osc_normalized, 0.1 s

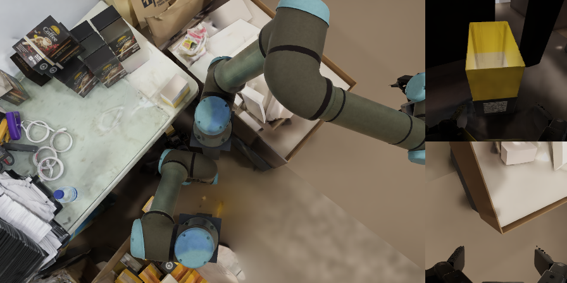R -613 -359 186, 13 -35 -93, 51 -78 36, 88. L 250 -280 -659, 44 -59 -68, -80 -60 1, 85. Camera -33 43 1172, 2 -17 -99, -99 -13 0

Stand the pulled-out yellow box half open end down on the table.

[0.000, 0.000, 0.000, 0.000, 0.000, 0.000, -1.00, 0.012, 0.006, 0.001, 0.004, -0.003, 0.006, -0.94]
